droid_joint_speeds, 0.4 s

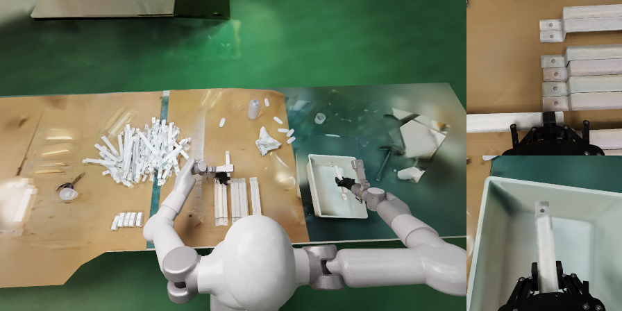R joints -3 112 -48 -99 101 1 11, 369 -535 170, 61 4 -79, 9 -100 1, 23. L joints -42 29 57 -64 -5 11 -62, 450 69 35, 0 -62 -79, -100 0 0, 0. Camera 69 56 1231, 41 -2 -91, -6 -100 0

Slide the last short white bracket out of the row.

[0.03, -0.17, -0.23, 0.33, -0.14, -0.17, 0.26, 0.85, -0.18, -0.02, 0.14, 0.12, -0.14, -0.02, -0.01, 1.00]
